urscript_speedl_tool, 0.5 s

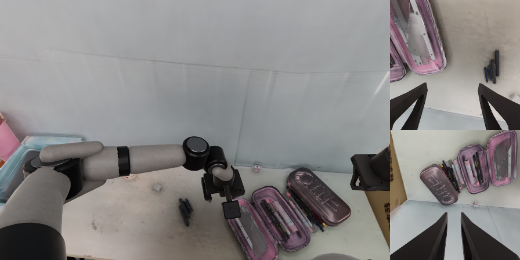R 366 472 291, -1 98 20, -100 -1 -1, 17. L 69 650 363, 0 100 0, -99 0 -14, 68. Camera 792, -1 70 71, 100 2 0

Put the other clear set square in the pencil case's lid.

speedl(in_tool([0.000, 0.000, 0.000, 0.00, 0.00, 0.00]), a=5) # right
rq_move(206) # right
speedl(in_tool([-0.012, 0.036, -0.025, 0.01, 0.01, 0.10]), a=5) # left
rq_move(63) # left
